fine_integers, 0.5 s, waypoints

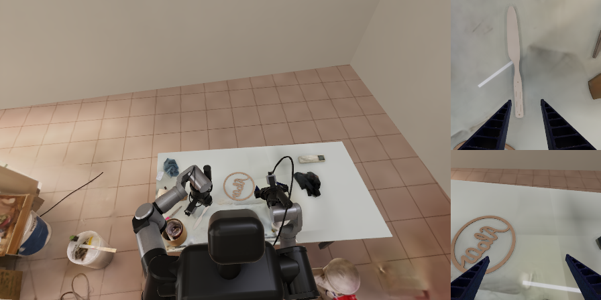R 442 -232 149, 81 10 -58, 14 -99 3, 103. L 396 114 58, -9 5 -99, 57 82 0, 42. Camera -114 6 1310, 56 -3 -83, -7 -100 -2
44190,-23237,14918,-27516,-2121,-14205,10340,39595,11368,5847,-9011,-29071,-399,4231

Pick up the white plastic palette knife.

44190,-23237,14918,-27516,-2121,-14205,10340,38081,10505,1939,-8718,-29167,-426,4158
